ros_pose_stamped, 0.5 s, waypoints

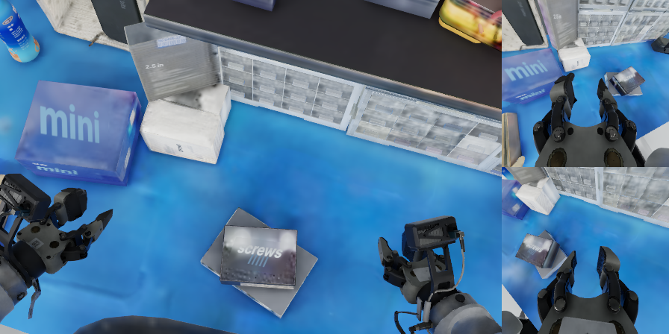R 422 -200 155, 69 49 -53, 47 -86 -18, 39. L 344 263 222, 85 -39 -36, -36 -92 15, 39. Camera 183 -21 1004, 34 8 -94, 24 -97 0
right_pose: {position: {x: 0.4225, y: -0.2001, z: 0.1552}, orientation: {x: -0.857, y: -0.171, z: -0.444, w: 0.195}}
right_gripper: {position: 0.0392}
left_pose: {position: {x: 0.3444, y: 0.2630, z: 0.2224}, orientation: {x: 0.818, y: -0.111, z: 0.540, w: 0.168}}
left_gripper: {position: 0.0394}

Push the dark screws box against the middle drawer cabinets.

right_pose: {position: {x: 0.4109, y: -0.1541, z: 0.1490}, orientation: {x: -0.846, y: -0.187, z: -0.440, w: 0.236}}
right_gripper: {position: 0.0116}
left_pose: {position: {x: 0.3388, y: 0.2012, z: 0.1906}, orientation: {x: 0.828, y: -0.098, z: 0.517, w: 0.192}}
left_gripper: {position: 0.0119}
